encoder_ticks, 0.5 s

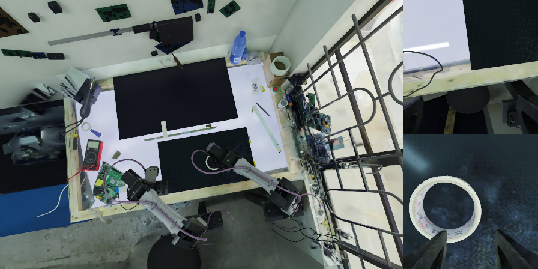R joints 44 118 91 -53 3 2, 313 76 72, 16 8 -98, 68 -74 5, 47. L joints 42 97 85 -81 2 50, 221 415 164, -1 -6 -100, -12 -99 6, 90. Camera 229 193 1252, 19 -4 -98, -17 -99 0
2553,3393,3083,1443,2082,2066,47,2528,3152,3018,1131,2070,2613,90

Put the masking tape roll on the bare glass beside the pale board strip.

2614,3503,3278,1270,2062,2097,52,2528,3152,3018,1131,2070,2613,90
